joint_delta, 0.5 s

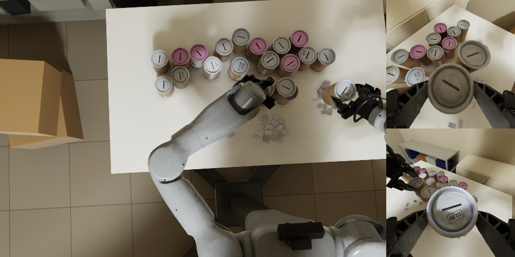R joints 37 -2 -33 -118 91 47 2, 455 -252 318, 61 35 -71, 51 -86 1, 69. L joints 1 -57 7 -90 -98 51 10, 501 -14 202, 31 -39 -86, -78 -63 1, 70. Camera 253 253 1490, 9 0 -100, -6 -100 0

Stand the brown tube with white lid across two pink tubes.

R500500500500500500500489 L466489563500470454503513
